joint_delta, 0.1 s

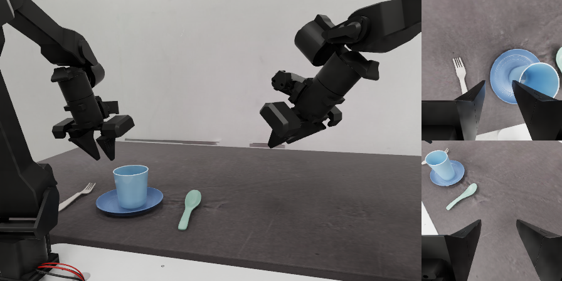R joints 40 71 57 -37 -7 -10, 245 -75 167, 40 50 -77, 79 -62 1, 52. L joints 11 73 56 -58 11 19, 255 324 112, 28 -14 -95, -18 -98 9, 39. Camera -333 -52 289, 96 20 -21, 20 -98 0

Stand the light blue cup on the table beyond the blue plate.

R500500500500500500499 L465391437514519493499
